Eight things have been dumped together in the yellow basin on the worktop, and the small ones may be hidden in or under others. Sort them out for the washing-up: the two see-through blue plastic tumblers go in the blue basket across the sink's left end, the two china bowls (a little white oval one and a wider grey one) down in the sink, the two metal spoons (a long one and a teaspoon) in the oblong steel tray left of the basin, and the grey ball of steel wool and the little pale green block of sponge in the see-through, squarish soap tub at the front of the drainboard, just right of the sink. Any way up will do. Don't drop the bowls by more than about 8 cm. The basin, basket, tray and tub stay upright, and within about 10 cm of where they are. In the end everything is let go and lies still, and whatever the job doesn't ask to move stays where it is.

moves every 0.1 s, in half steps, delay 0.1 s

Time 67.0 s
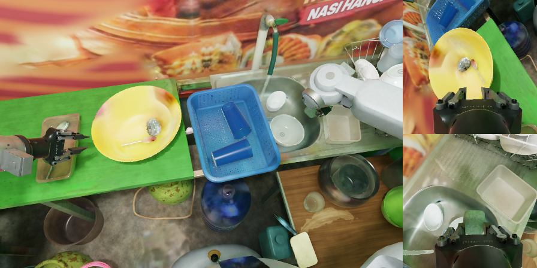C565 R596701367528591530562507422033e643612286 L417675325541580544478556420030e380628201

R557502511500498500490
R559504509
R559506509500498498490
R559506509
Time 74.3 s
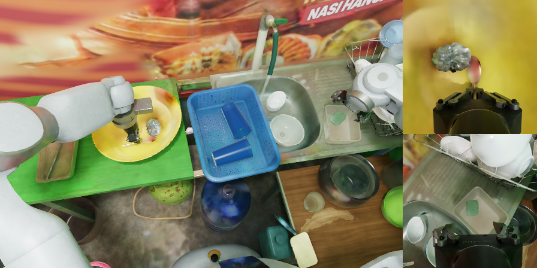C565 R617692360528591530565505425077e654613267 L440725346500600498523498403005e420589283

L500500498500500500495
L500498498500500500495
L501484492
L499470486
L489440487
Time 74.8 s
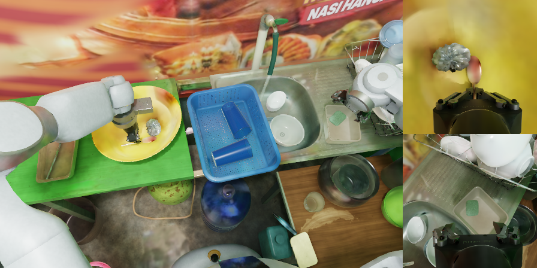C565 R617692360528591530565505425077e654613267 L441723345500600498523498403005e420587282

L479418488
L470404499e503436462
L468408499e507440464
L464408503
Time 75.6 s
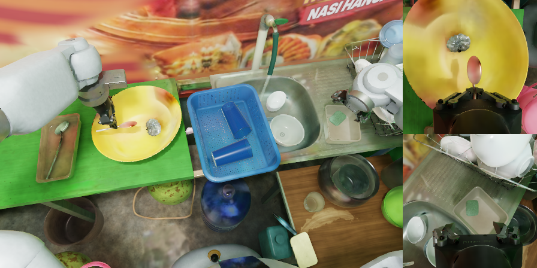C565 R617692360528591530565505425077e654613267 L429688343500600497523497403005e419568269

L489480507
L498502498
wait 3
L477502492498486496495
L457500484499472494495
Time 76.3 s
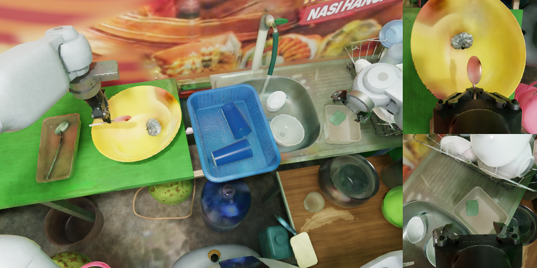C565 R617692360528591530565505425077e654613267 L427683344501600498525498403005e418566266

L443500485501466492495
L447496490501468492495
L445498489501466492495
L447498490501464492495
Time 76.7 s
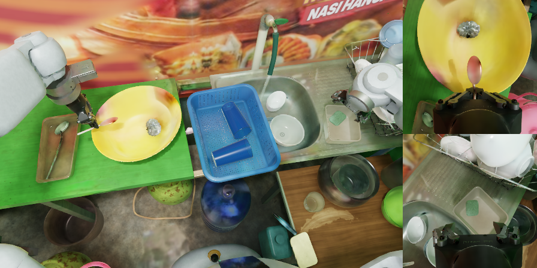C565 R617692360528591530565505425077e654613267 L417684340507600498546495411005e412568262

L447504490501464492495e485502483
L447506490501464492495e491500487
L443512489501464492495
L445514489501464492495
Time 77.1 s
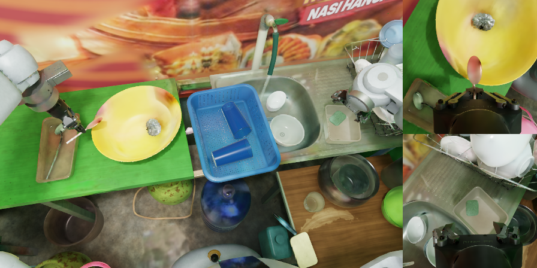C565 R617692360528591530565505425077e654613267 L407686337514599500566491426005e408570258

L447522490499464492495e486510495
L453524490499464492495e496508502
L449530490499466494495
L453532490501466492495
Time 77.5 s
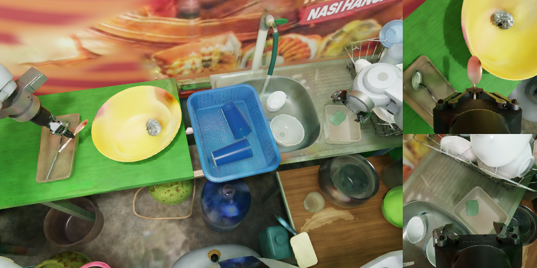C565 R617692360528591530565505425077e654613267 L398691334520598503582485445005e404573257

L457536490501466492495e492514503
L461538491499466492495e501510512
L459538491499466494495
L459540491499464494495
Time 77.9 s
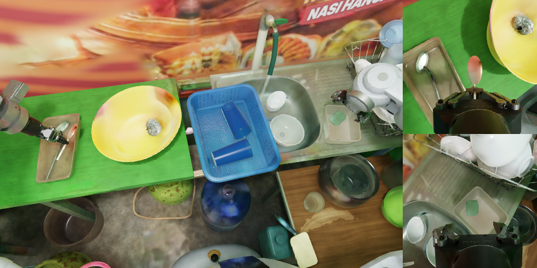C565 R617692360528591530565505425077e654613267 L391698331525596508592479466005e402576257

L465538491499464492495e495516508
L470534496499464492495e503510516
L466536493498476496495
L471540492500486498495
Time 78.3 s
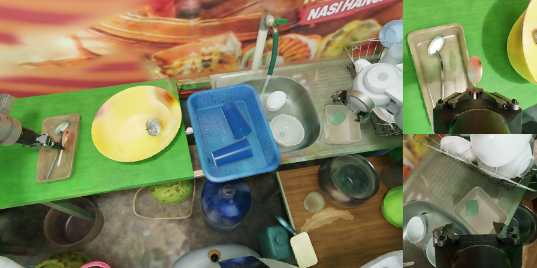C565 R617692360528591530565505425077e654613267 L385706330528595514596473490005e400581258

L478548496500492500495e509522531
L488550501e518522544
L492542499
L494532500
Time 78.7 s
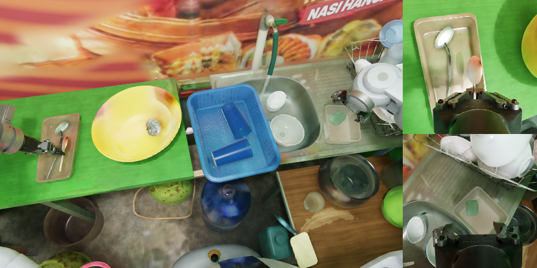C565 R617692360528591530565505425077e654613267 L382716328528595515596472495005e401585263

L498526504
L498528506e514514527
L498516504502500500518e516508525
L496504502500500502518
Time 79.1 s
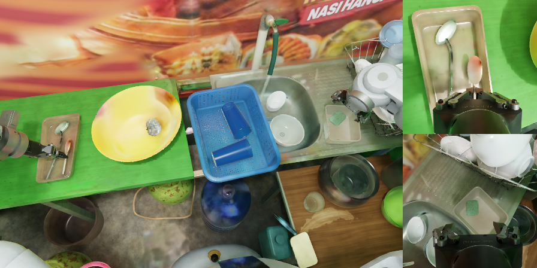C565 R617692360528591530565505425077e654613267 L381722328528595515596472495006e401589266

L498498502500500500515
L502498504500500500505
hold
hold
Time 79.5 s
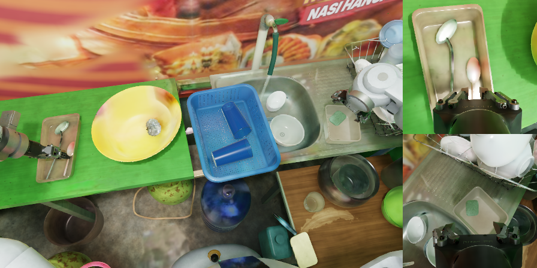C565 R617692360528591530565505425077e654613267 L381722328528595515596472495022e402589267

hold
L494456498
L491412493
L489390493502500500540
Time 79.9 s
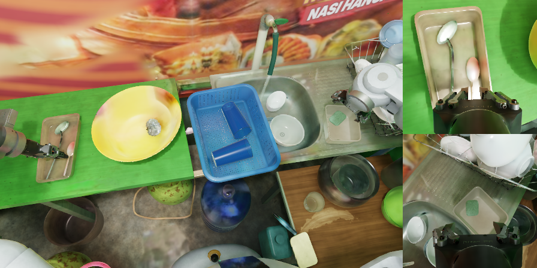C565 R617692360528591530565505425077e654613267 L380716328528595515596472495022e403585266

L493394487500500500540e530434482
L493396483498500500536e537436489
L493396485500500500517
L493440487500500500507
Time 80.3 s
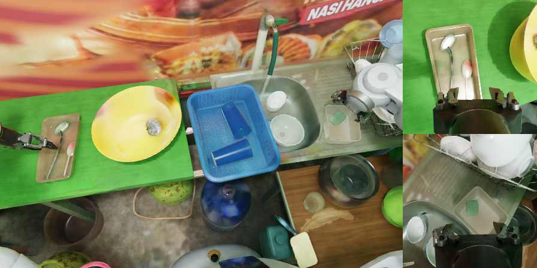C565 R617692360528591530565505425077e654613267 L379694326528595516596472495065e408573261

L499484494e510490503
L502504494e507500509
L502502496
hold
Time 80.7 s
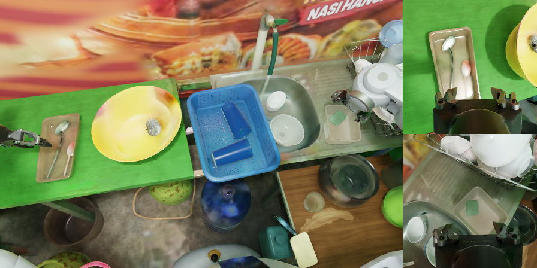C565 R617692360528591530565505425077e654613267 L378689325528595516596473495069e410569260

hold
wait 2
R492498505500496500500e498498506
R468494521502486496500e488494523
R432486545505474492500e476488548
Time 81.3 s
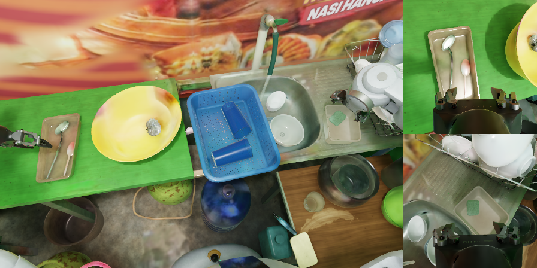C565 R615691361527591531567505426077e653613269 L378689325528595515596472495069e410569260

R392482563507460491500e460482571
R355478574509450489500e445478588
R321478571511442487500e428476598
R284480558511434487500e411476605
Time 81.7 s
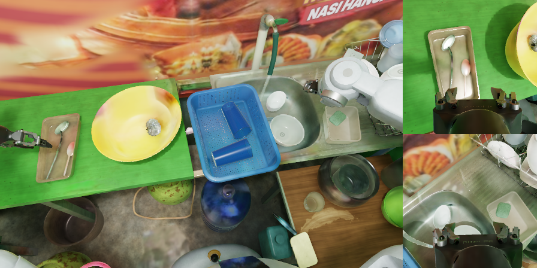C565 R591688373523587544586503450077e644609283 L378689325528595515596472495069e410569260

R258486536509428487500e395480604
R238492510509424487500e379484600
R229500479507422487500e368486591
R229508447505422486500e361490581
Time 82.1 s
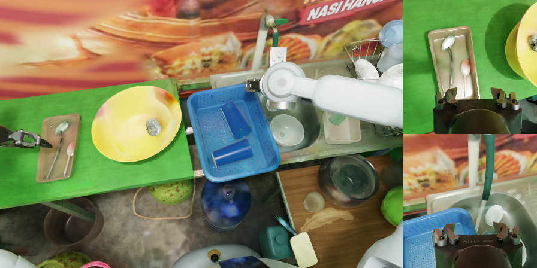C565 R542685379504582557600495500077e623605303 L378689325528595515596472495069e410569260

R242514422505426488500e358496564
R264518400503432490500e363500551
R293520386501438490500e373502536
R327520387501444492500e388504523
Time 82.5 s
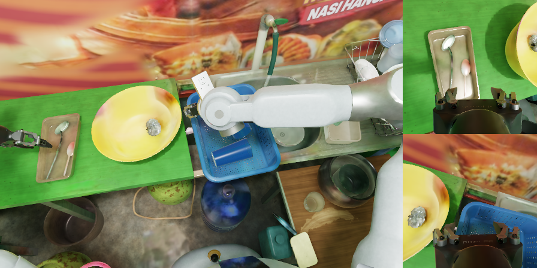C565 R493688361481581556586487548077e596604315 L378689325528595515596472495069e410569260

R364518396500454494500e406504514
R404514420500468496500e431504506
R444508451500482498500e458504502
R477502482500494500500e484502501
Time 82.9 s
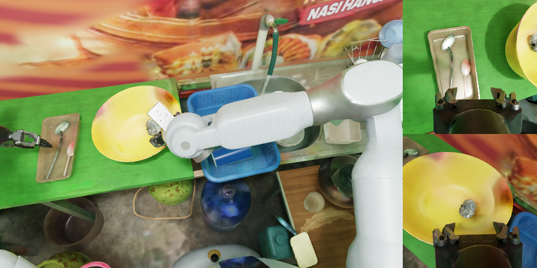C565 R468692343469582549568483571077e579604318 L378689325528595515596472495069e410569260

R494498500
hold
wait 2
R491518513502500500495
R484538525502500500495
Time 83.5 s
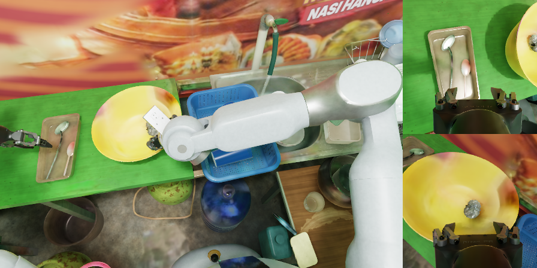C565 R466692342468582548567483572077e576605319 L378689325528595515596472495069e410569260

R486556527498500498495
R486556529
R485554531
R486554529
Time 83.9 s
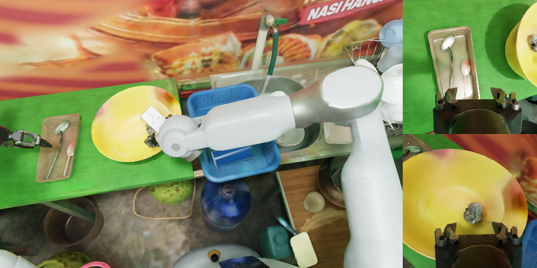C565 R462701347468582548567483573072e572610319 L378689325528595515596472495069e410569260

R485554531e472516500
R485554531e468514499
R487552533
R487554531
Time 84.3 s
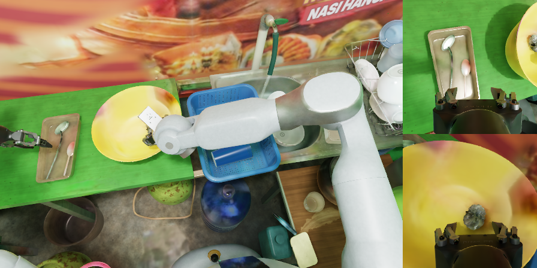C565 R459711353468582548566483573072e566614319 L378689325528595515596472495069e410569260

R485554531
R485554531
R490544525
R494534520
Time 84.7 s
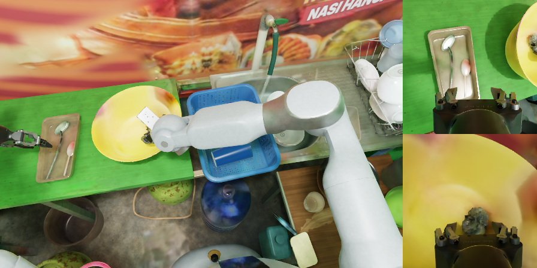C565 R455720358468582548567483573072e562621319 L378689325528595515596472495069e410569260

R495518508500502500494
R498506502500500502494
R500500500500500500488
R502500500500500500488
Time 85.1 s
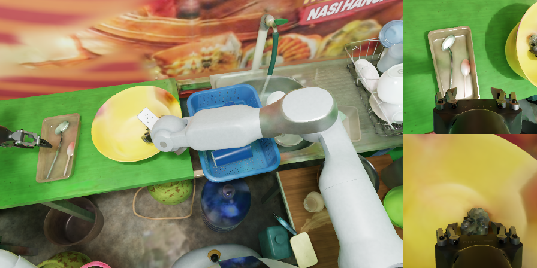C565 R454724360468582549567483572066e561626319 L378689325528595515596472495069e410569260

R500500500500500500488
R500500500500500500488
R500500500500500500488
R500500500500500500488
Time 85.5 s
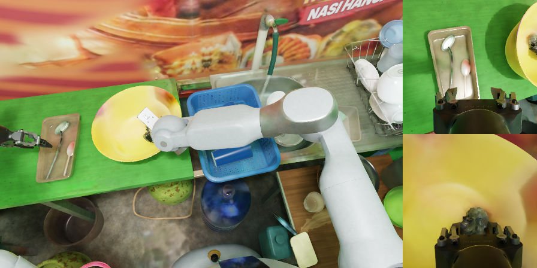C565 R454724360469582549567483572052e561626319 L378689325528595515596472495069e410569260

R500500500500500500488
R500500500500500500488
R500500500500500500494
R500500500500500500494
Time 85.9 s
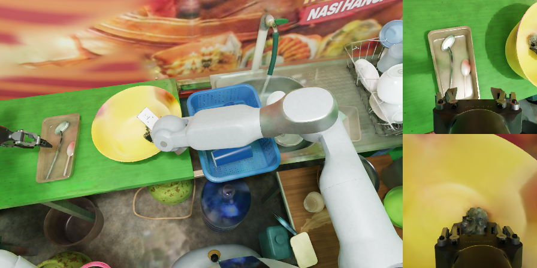C565 R454724360469582549567483572050e561626319 L378689325528595515596472495069e410569260

R502482498500500500494
R502464494500500500504
R512434479e514434503
R519414461e522418502
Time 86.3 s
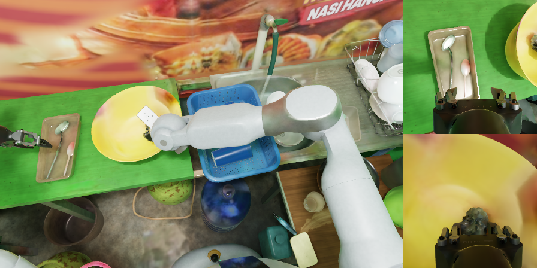C565 R455719359469582548567483572050e563623319 L378689325528595515596472495069e410569260

R522404456
R518408451
R514406449
R516404451
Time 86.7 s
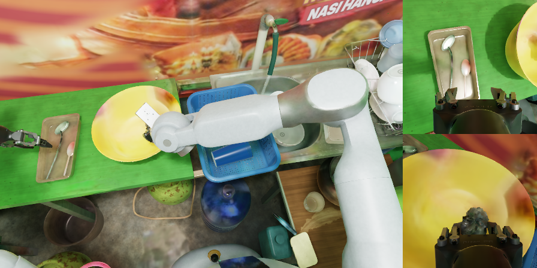C565 R459702350469582548567483572050e568609319 L378689325528595515596472495069e410569260

R516404451
R516406451
R508442471
R503478492
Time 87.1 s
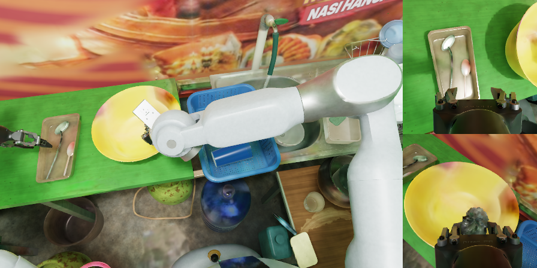C565 R462684341469582548567483572050e573599317 L378689325528595515596472495069e410569260

hold
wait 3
R510502505e502496498
R528508520500504496500e510486497
R557512541503508492500e521476494
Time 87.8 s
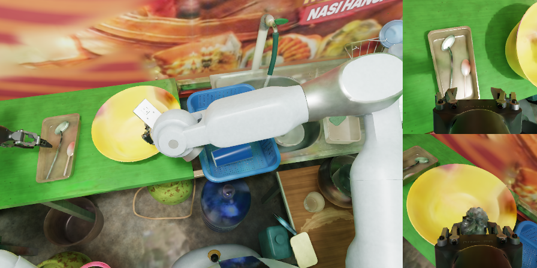C565 R464683341469582549567482572050e575597317 L378689325528595515596472495069e410569260

R587516561505512488500e533464489
R620518576505516486500e548452482
R649516587505520484500e558444475
R679510595503526482500e567438467
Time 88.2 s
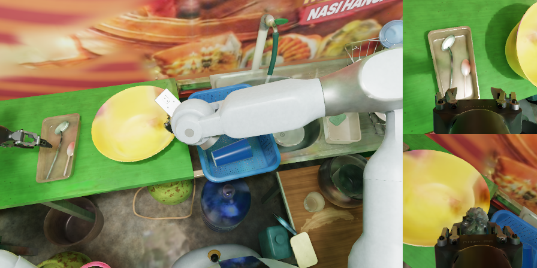C565 R483687353480582553571475565050e582589314 L378689325528595515596472495069e410569260

R703504593501530484500e574436458
R722498585501532486500e581434449
R739496568501536490500e585438439
R749492549499540494500e588444431
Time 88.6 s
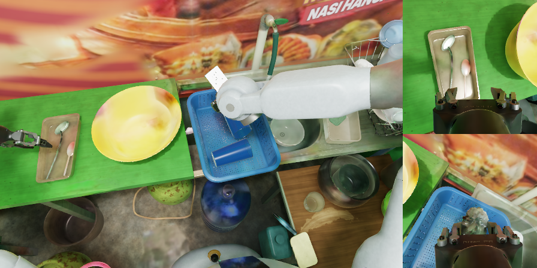C565 R524688371500583555580467549050e597577305 L378689325528595515596472495069e410569260

R751492527494542498500e589450425
R741496502494542501500e587460421
R727502479494542505500e585470417
R704512457491542511500e581480416
